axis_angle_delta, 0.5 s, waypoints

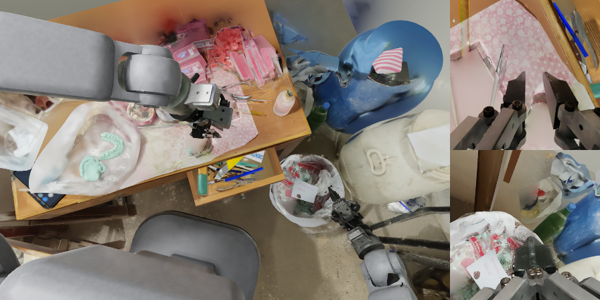R 351 -407 -214, 68 35 -64, 69 -58 42, 0. L 383 -20 51, 3 -38 -93, -100 -5 -1, 18. Camera 192 -81 769, 20 5 -98, 24 -97 0

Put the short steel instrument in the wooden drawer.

left position: 5.2 4.6 -0.5; rotation: 0.04 0.06 -1.00 10.7; gripper: 1.8
